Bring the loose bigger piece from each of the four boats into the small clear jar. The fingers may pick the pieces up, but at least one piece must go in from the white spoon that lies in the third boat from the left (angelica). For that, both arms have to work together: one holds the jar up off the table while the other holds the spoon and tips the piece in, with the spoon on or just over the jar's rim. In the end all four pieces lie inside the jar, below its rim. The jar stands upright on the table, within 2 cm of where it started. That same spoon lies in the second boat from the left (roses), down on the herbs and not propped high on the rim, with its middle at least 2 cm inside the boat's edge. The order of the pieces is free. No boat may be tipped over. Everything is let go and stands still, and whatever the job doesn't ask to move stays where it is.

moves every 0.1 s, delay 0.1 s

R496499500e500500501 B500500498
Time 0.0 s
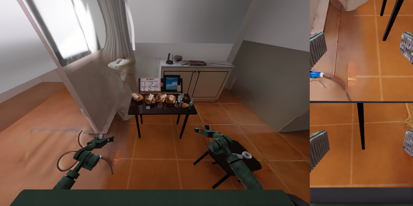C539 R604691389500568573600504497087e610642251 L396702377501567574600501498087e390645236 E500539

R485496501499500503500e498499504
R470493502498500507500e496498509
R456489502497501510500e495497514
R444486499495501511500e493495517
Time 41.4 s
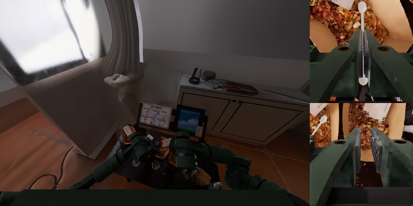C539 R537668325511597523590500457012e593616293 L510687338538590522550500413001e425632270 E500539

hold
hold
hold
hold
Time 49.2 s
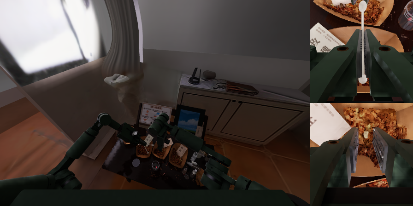C539 R514687342500600500460500408019e567608291 L484672344566575494491500400002e397629284 E500539

R500508500e504499503
R501505501
R500502500500500500487
R501501500500500500487
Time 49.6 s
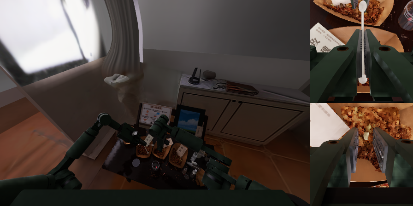C539 R514690342500600500460500408017e567608291 L484672344566575494491500400002e397629284 E500539

R500501500500500500492
R500500500500500500506
R500500500500500500506
R500500500500500500505
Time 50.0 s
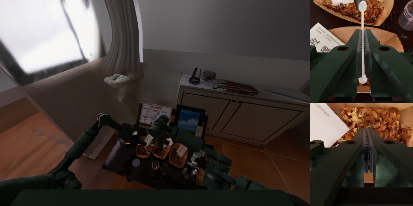C539 R514691342500600500460500408000e567608291 L484672344566575494491500400002e397629284 E500539

R500500500500500500505
R500500500500500500518
R500500500500500500518
R500500500500500500513
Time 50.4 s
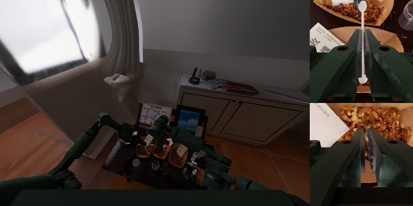C539 R514691342500600500460500408010e567608291 L484672344566575494491500400002e397629284 E500539

hold
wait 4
R500501500
hold
R500502500
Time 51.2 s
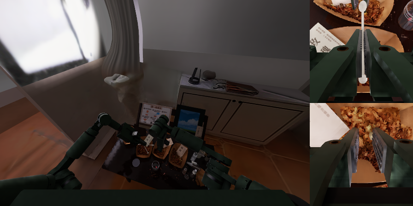C539 R514691342500600500460500408017e567609291 L484672344566575494491500400002e397629284 E500539

hold
hold
hold
hold
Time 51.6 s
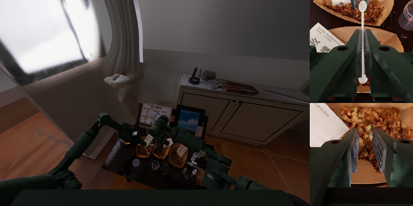C539 R514691342500600500460500408017e567609291 L484672344566575494491500400002e397629284 E500539

R500496499
R500491499
R498491497
R497493495
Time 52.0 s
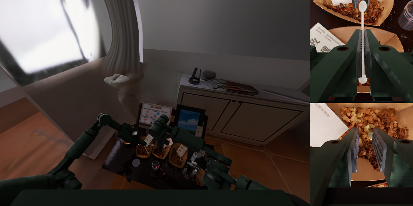C539 R514689342500600500461500408017e567609291 L484672344566575494491500400002e397629284 E500539

R498496496
hold
hold
hold
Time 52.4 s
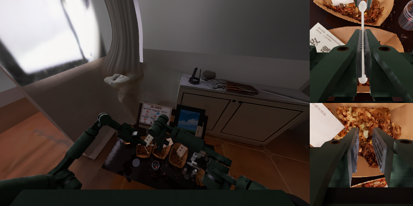C539 R513688340500600500461500408017e568609291 L484672344566575494491500400002e397629284 E500539

R500503500
R500505500
R500506499
R500506499
R500505500
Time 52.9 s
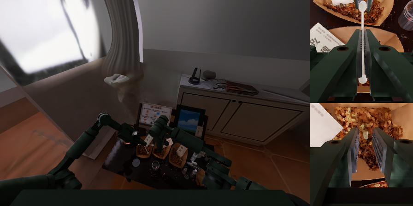C539 R513690340500600500460500408017e567609290 L484672344566575494491500400002e397629284 E500539

R500504500
R500502500500500500495
R500501500500500500495
R500500500500500500492e504498504
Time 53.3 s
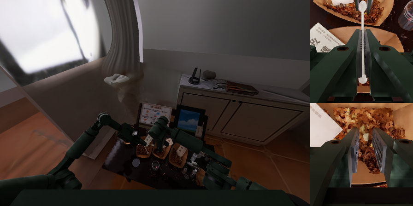C539 R513691340500600500460500408015e568610290 L484672344566575494491500400002e397629284 E500539

Re505498505
hold
R500500500
hold
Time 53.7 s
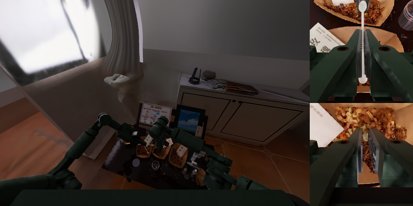C539 R513691341500600500460500408008e568609291 L484672344566575494491500400002e397629284 E500539

hold
hold
hold
hold
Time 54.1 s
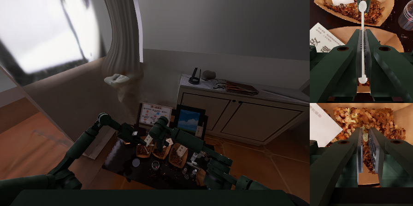C539 R513691340500600500460500408008e568609291 L484672344566575494491500400002e397629284 E500539

hold
hold
hold
R500499500
hold
hold
hold
hold
hold
R500500500
R500501500
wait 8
R500499500
R500497500
R500491500
R500486500
R500476501
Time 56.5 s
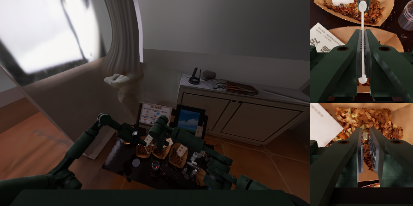C539 R513689340500600500460500408008e569608292 L484672344566575494491500400002e397629284 E500539

R500467501
R500464500501498500500 L505501499
R500464499500496500500 L510502497
R501475497500489500500 L522505492
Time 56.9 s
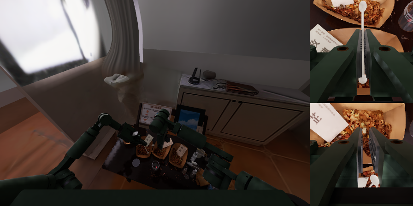C539 R514673340501600500463500407008e570605295 L486673343566575494491500400002e399629284 E500539

R501485495501483501500 L533507489
R503494493500481500500 L537508488
R504499492500480500500 L536508488
R503501495500486500500 L526506490
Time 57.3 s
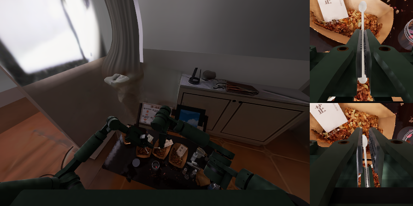C539 R514670337500600501491501400008e572605296 L501676339566575494491500400002e405630282 E500539

R502501497500492500500 L516503494
R500500498500497500500 L507502497
L501501499
hold
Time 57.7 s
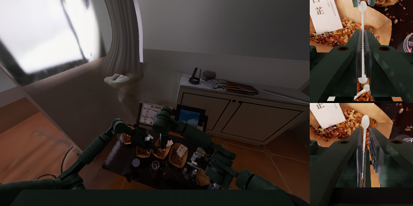C539 R514670336500600500497500400008e573606296 L505677337566575494491499400002e408630281 E500539

hold
hold
R500500500500500500513 L496499501
R500500500500500500513 L491498503
R500500500500500500510 L480497507
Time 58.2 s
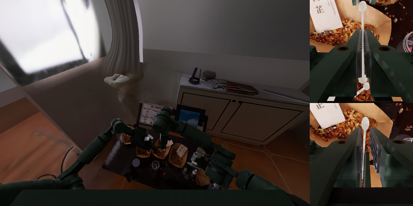C539 R514670336500600500497500400018e573606296 L503677338566575494491499400002e407630281 E500539

L471496509
R500504501500502500500 L469496510
R500508503500505500500 L469496511
R499517505500511500500 L477497508
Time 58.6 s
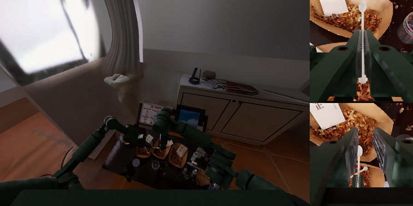C539 R515671336500600500495500400019e573606296 L492675341566575493491499400002e402630282 E500539

R497525506500515500500 L486498505
R497528506500516500500 L494499502
R498528506500517500500
R499520504499512500500
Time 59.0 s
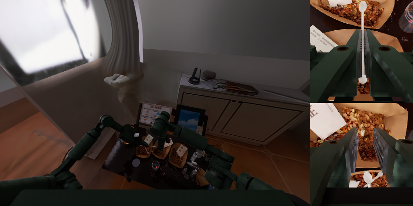C539 R513682339500600501472501404019e571608293 L487675343566575494491499400002e398629283 E500539

R499512502499507500500
R499505502500503500500
hold
hold
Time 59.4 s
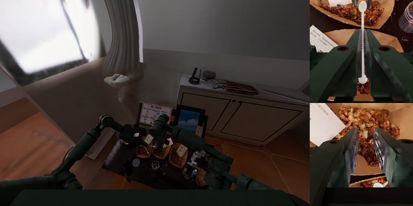C539 R513686340500600500463500407019e569608292 L487675343566575494491499400002e398629283 E500539

hold
R500503500
R500507500500501500500
R500509500
R499510500500501499500
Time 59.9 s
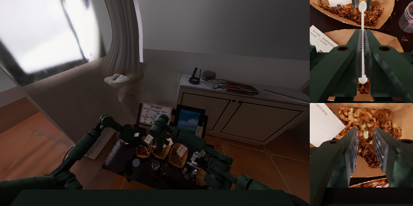C539 R513688340500600500463500407019e569608292 L487675343566575494491499400002e398629283 E500539

R500508500
R500505500
R500502500500500500488
R500501500500500500488
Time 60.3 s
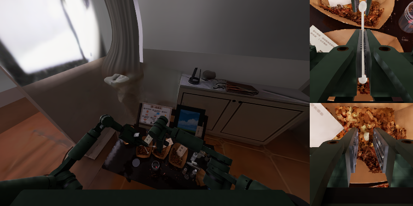C539 R513691341501600500462500408018e568608291 L487675343566575494491499400002e398629283 E500539

R500500500500500500491
hold
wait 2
R500498500
R500497500
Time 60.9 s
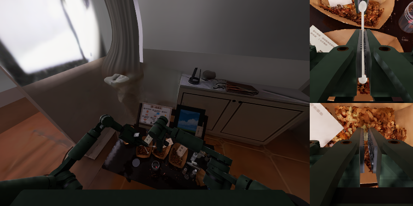C539 R513691340501600500462500407005e568608291 L487675343566575494491499400002e398629283 E500539

R500490500
R500484500
R500474500
R500466500
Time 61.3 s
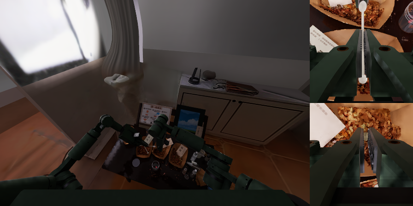C539 R513685340501600500462500407005e568607292 L487675343566575494491499400002e398629283 E500539

R499466500500498501500 L505500498
R500468499500495501500 L509501497
R502478497500489500500 L519503494
R502487494501484500500 L528504491
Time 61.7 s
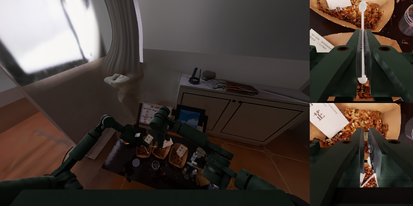C539 R513672339500600500468500405005e570604295 L490675342566575494491500400002e400630283 E500539

R503494493501482500500 L531504490
R504500493500482500500 L531504490
R503501495500488500500 L523503492
R502501496500493500500 L514502495
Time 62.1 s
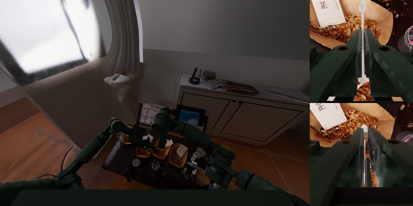C539 R514670337500600501493501400005e572605296 L502677338566575494491500400002e407630282 E500539

R501500498500497500500 L506501498
hold
hold
hold
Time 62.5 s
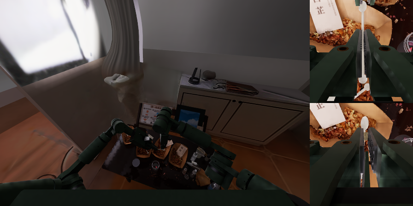C539 R515670336500600501497501400005e573606296 L505677337566575494491500400002e408630281 E500539

R502502500
R504504500
R508507501
R511510501
R507510500
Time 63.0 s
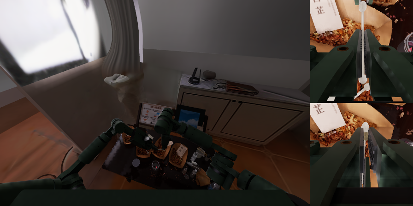C539 R517672336500600501497501400005e575607296 L505677337566575494491500400002e408630281 E500539

R502509500
R501507500
R501505500
hold
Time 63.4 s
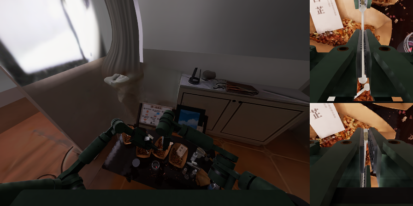C539 R518675336500600501497501400005e576609295 L505677337566575494491500400002e408630281 E500539

hold
R500500500500499500509
R500500500500499500509
R500500500500500500508e496502497
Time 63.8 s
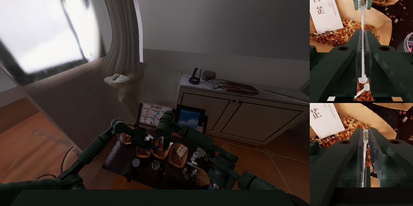C539 R518676336500600501498501400011e576610294 L505677337566575494491500400002e408630281 E500539

Re496502497
hold
hold
hold
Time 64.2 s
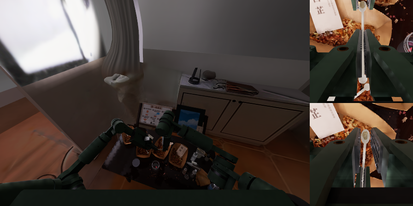C539 R518676336500600501498501400013e576610294 L505677337566575494491500400002e408630281 E500539

hold
hold
hold
hold
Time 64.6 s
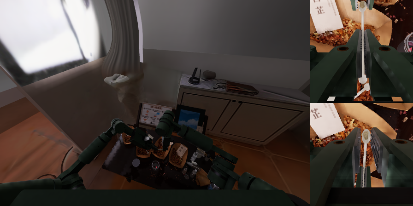C539 R518676336500600501497501400013e576610294 L505677337566575494491500400002e408630281 E500539

R500495500
R500489500
R500482499501498500500
R500477499501496500500
R501485496504488499500
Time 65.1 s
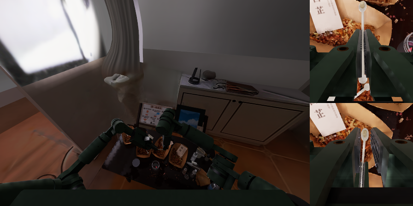C539 R519670336501600501500501400013e576609295 L505677337566575494491500400002e408630281 E500539

R502494493508481498500
R505499490510475498500
R505501488511471498500
R506502487512470497500e523518491
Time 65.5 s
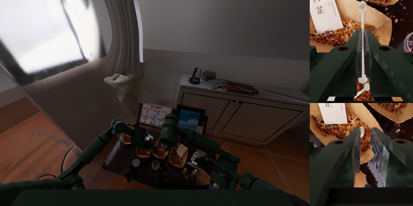C539 R520667333500599514532513406013e581612294 L505677337566575494491500400002e408630281 E500539

R506502487512469497500
R505502486511469497500
R506502487512469497500
R505502487512469498500
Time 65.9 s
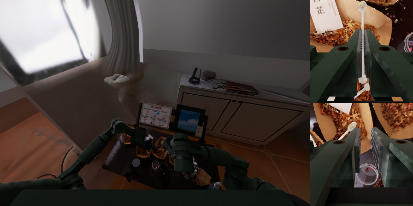C539 R521668327494595531571526435013e592618291 L505677337566575494491500400002e408630281 E500539

R505503487512469497500
R504502493507483498540e524497503 Le499501498
R503501498501497500540e510492508 Le499501498
R500499501500500500534e505489510 Le499501498
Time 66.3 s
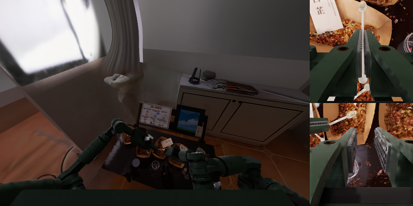C539 R523668323485591539589530465032e605618291 L505677337566575494491500400002e408630281 E500539

R501500501500500500515e503488511 Le499501498
R499502496505486499500
R497504492511472497500
R496508489512469497500
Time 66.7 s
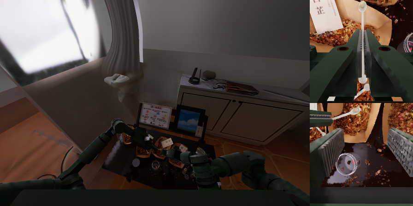C539 R522669322479589542593531482056e610615294 L505677337566575494491500400002e408630281 E500539

R494510490512469497500
R493512491511470497500
R492513491511470497500
R492513491511469497500
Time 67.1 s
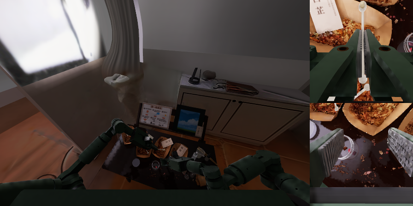C539 R516673317459581543589524539056e625611293 L505677337566575494491500400002e409630281 E500539

R492513491511469497500e527491495
R492513491511470497500e524491495
R492514490511471497500
R494511493510474497500
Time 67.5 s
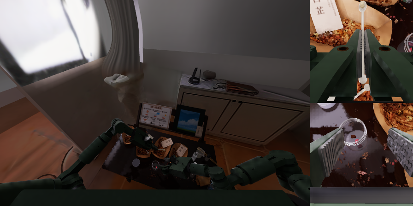C539 R512677314445576536565512575056e634607292 L505677337566575494491500400002e409630281 E500539

R496510494508478497500
R498507496504486498500e507496499
R500504498502492499500e506503494
R500502498500497500500
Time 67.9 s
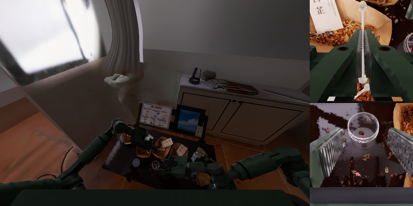C539 R509680312439574527541500591056e637604293 L505677337566575494491500400002e409630281 E500539

R502501499
R502501499
R501501499
hold
R502501499
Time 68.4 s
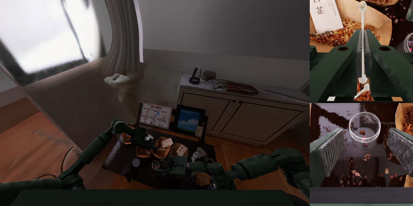C539 R509680311438574527539499592056e638604292 L505677337566575494491500400002e409630281 E500539

hold
hold
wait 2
R497503501
R495505502
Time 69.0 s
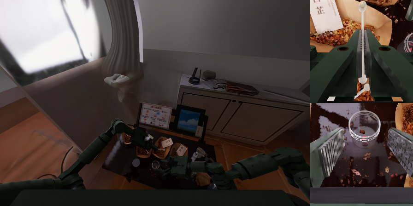C539 R509681312438574527540500592056e637604292 L505677337566575494491500400002e409630281 E500539

R490512504
R486518505e487516495
R486517505e487517494
R487515504
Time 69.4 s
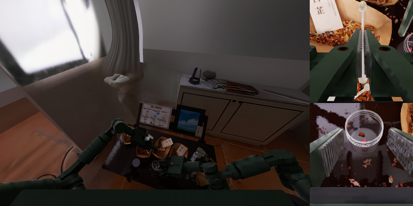C539 R505686313439574527540500592056e633608292 L505677337566575494491500400002e409630281 E500539

R490511503
R493507502
R497503501500500500489
R499501500500500500489
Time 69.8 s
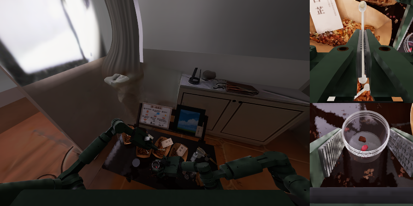C539 R501690315438574526540500592055e629611292 L505677337566575494491500400002e409630281 E500539

R500500500500500500491
hold
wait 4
R500496500 L498497499
R500492500 L497494499
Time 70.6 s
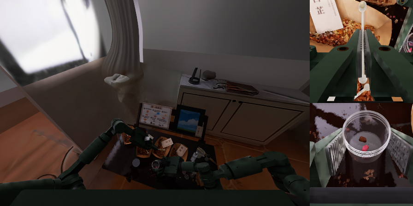C539 R501690315438574526540500592048e629610292 L505677337566575494491500400002e408630281 E500539

R500482500 L495486498
R500473501 L493479497
R500475506 L488478495
R501480511500500500507e504494502 L484478494
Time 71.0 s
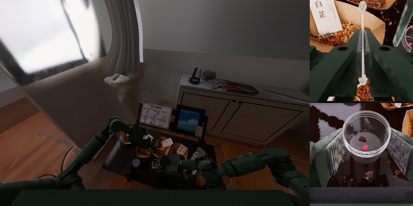C539 R501682315439574526540501592048e630607294 L502670336566575493491499400002e407630281 E500539

R502489512e504500497 L479486491
R501496510 L475494489
R501498506 L479500484
R500499502 L485503480
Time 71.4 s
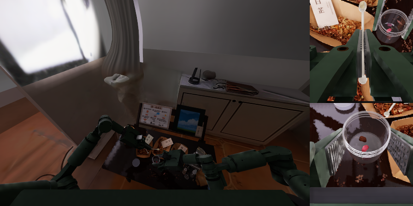C539 R502678319439575526540501592048e631606295 L493665332566575494491500400002e402632279 E500539

Re502508493 L494503477
Re502510491 L501502477
L502502483
L502501490
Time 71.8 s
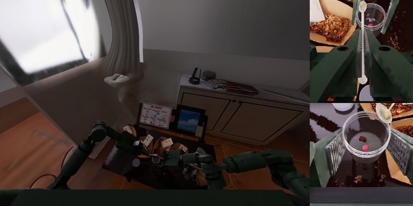C539 R502678319439574526540501592048e631608293 L491666323566575494491500400002e399636272 E500539

L501500495
hold
hold
hold
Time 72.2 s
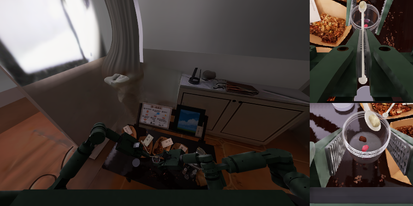C539 R502678319439574526540501592048e631608293 L491666321566575494491500400002e399637270 E500539

hold
hold
L500501501503502499499
L500501502506503499499
L500502503511507499499
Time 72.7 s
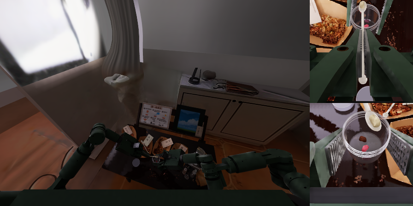C539 R502678319439574526540501592048e631608293 L491666321567574495489503401002e398637270 E500539

L501502504517512499499
L501503506522516499499
L501503507526518498499
L501502506527518498499
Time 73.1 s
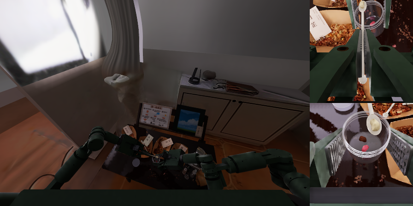C539 R502678319439574526540501592048e631608293 L492667324568573503470531410002e392638268 E500539

L501501505526518498499
L502499504525517498499
L502498504524516498499
L502497503524517499499
